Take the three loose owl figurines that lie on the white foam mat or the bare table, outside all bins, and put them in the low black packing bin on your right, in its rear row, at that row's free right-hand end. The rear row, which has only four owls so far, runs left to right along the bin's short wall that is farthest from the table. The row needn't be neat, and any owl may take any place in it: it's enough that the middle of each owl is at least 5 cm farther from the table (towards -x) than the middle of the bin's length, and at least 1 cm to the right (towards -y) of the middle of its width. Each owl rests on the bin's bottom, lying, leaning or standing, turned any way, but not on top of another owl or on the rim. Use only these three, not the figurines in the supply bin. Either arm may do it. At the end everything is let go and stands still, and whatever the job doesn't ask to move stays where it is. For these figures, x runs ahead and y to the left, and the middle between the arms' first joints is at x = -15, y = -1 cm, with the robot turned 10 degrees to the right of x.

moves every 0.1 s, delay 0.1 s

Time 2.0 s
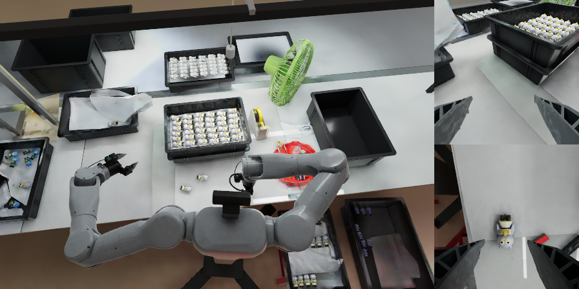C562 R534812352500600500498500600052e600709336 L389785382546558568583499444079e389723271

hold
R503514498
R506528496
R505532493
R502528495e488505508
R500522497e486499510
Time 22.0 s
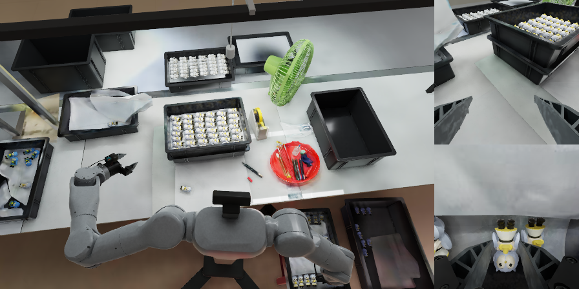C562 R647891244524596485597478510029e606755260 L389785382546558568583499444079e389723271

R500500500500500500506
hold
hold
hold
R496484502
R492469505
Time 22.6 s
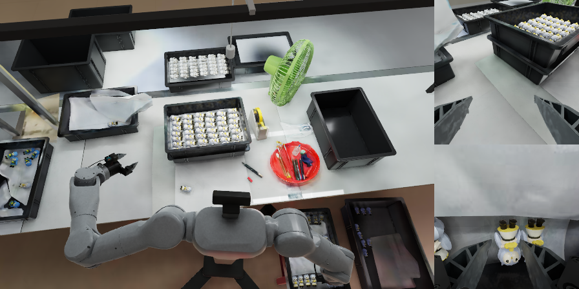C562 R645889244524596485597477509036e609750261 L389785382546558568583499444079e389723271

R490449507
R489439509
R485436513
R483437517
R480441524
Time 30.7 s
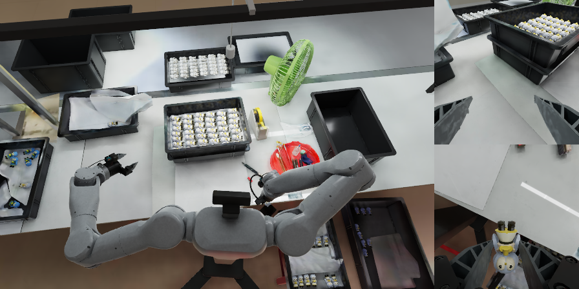C562 R563814333501600500587499549028e610690319 L389785382546558568583499444079e389723271

R562507475500520501490
R559509473501520501490e523496436
R554512467500515500490e508487464
R552514465499509498490
R550518456497505496490
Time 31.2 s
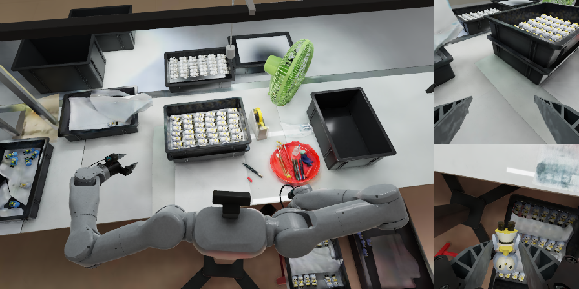C562 R592820316500600499597500525028e621688295 L389785382546558568583499444079e389723271

R547521449496504495490
R539523442496505496490
R534525439496505497490
R530527436495505497490
R529528437495505497490
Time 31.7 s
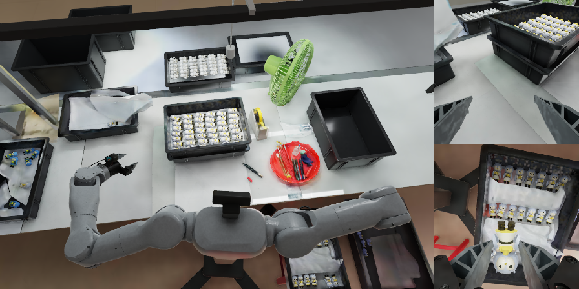C562 R611832289507600493598494518028e622691293 L389785382546558568583499444079e389723271

R528528437495505497490
R527528437496506497490
R526528436496506497490
R527529436495506497490
R527534443496505498490
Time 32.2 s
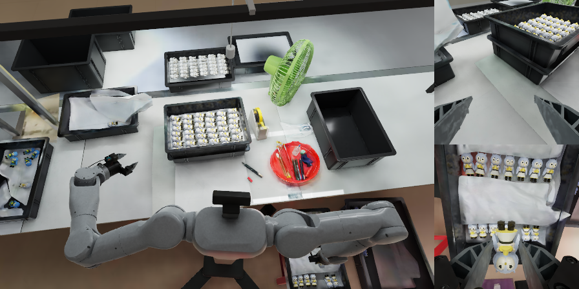C562 R625846259512598486599489510028e625706283 L389785382546558568583499444079e389723271

R526539450498503499490
R518534465
R511527477
R504515491
R501506497
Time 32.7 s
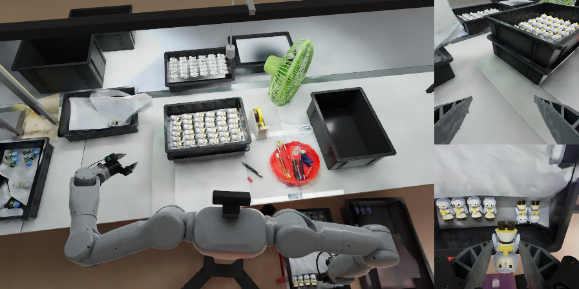C562 R634859244513598483599488508028e625719270 L389785382546558568583499444079e389723271

hold
hold
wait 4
R502516500
R504532499
R503546500
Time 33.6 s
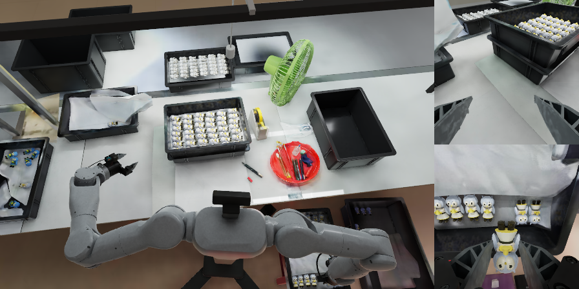C562 R636865243513598483599489509028e622726267 L389785382546558568583499444079e389723271

R502552500
R500548501
R498541501
R498529501
R498521501
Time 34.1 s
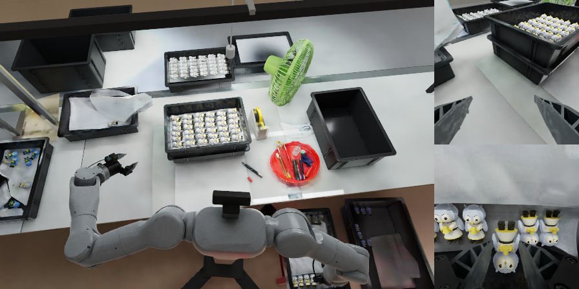C562 R637886243513598484599489508028e613745259 L389785382546558568583499444079e389723271

R499516501
R499515501
R499510502
R499504501
hold
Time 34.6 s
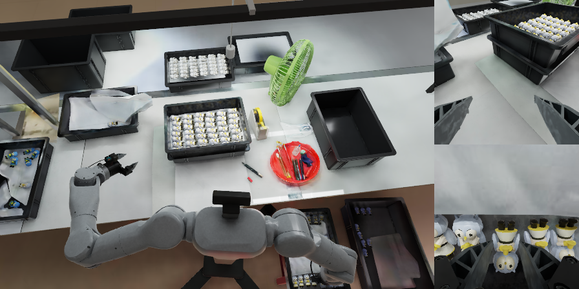C562 R637891243513598484599489507028e608753260 L389785382546558568583499444079e389723271

hold
hold
R500500500500500499514
R500500500500500499507
R499500500500500500506
hold
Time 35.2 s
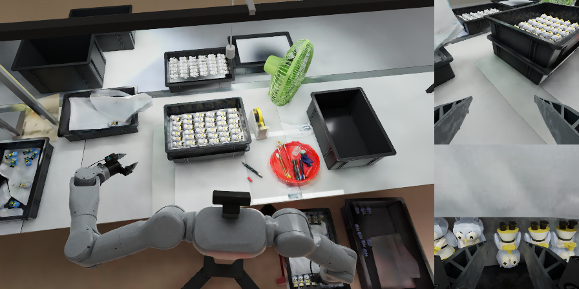C562 R637891243513598484599488508036e608752260 L389785382546558568583499444079e389723271

hold
hold
R498484502
R496469505
R497452506
R497444506
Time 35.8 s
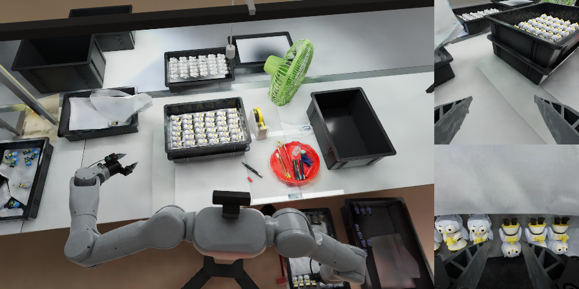C562 R635881245513598484599488506036e615741262 L389785382546558568583499444079e389723271

R497439503499498500517
R498436500499498500516
R500449498499498500518
R502462497498498500510
R501481498499499500506
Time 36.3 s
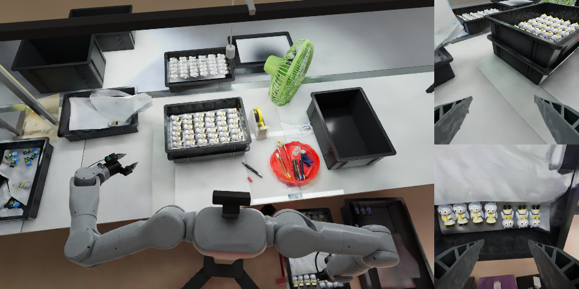C562 R633856246513598484599488507059e625718271 L389785382546558568583499444079e389723271

R502493500
hold
hold
hold
hold
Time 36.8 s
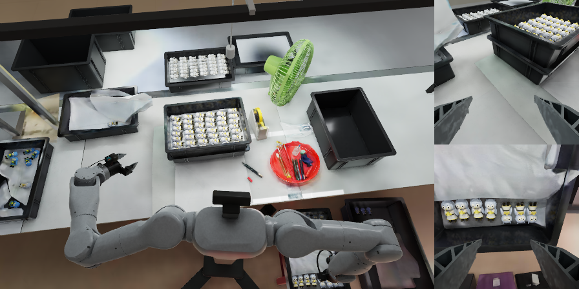C562 R633854246513598484599488508060e626715274 L389785382546558568583499444079e389723271

hold
hold
hold
hold
hold
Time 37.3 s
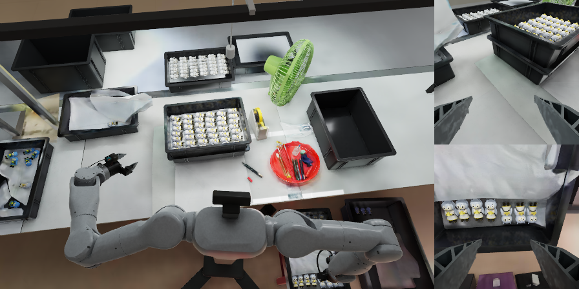C562 R633854246513598484599488508060e626715274 L389785382546558568583499444079e389723271

hold
hold
hold
hold
hold
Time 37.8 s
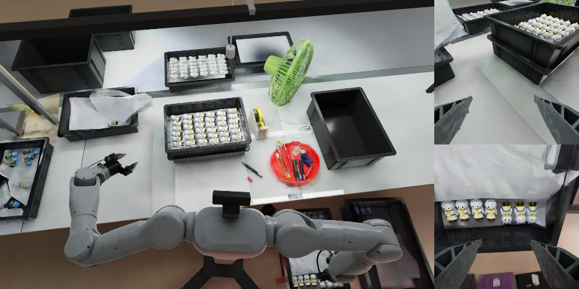C562 R633854246513598484599488508060e626715274 L389785382546558568583499444079e389723271

done
